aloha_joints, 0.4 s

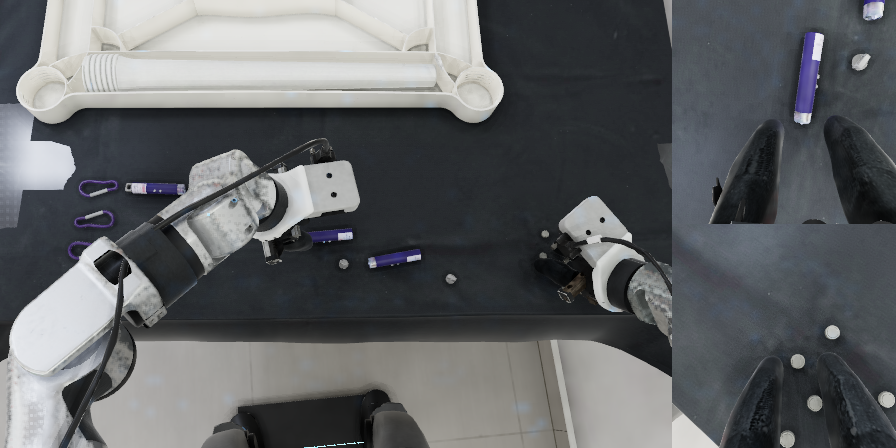R joints -37 -86 55 16 65 8 31, 273 -294 18, 46 33 -82, 57 -82 -1, 19. L joints -93 28 -76 30 -36 47 -50, 329 -7 48, 1 -34 -94, -99 -12 4, 26. Camera 149 -8 719, 26 -5 -96, -11 -99 3
[-1.615, 0.497, -1.320, 0.516, -0.624, 0.813, -0.864, 0.33, -0.646, -1.501, 0.958, 0.276, 1.136, 0.148, 0.535, 0.24]

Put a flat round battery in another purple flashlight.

[-1.630, 0.484, -1.322, 0.542, -0.610, 0.758, -0.891, 0.34, -0.646, -1.501, 0.958, 0.276, 1.136, 0.148, 0.535, 0.25]
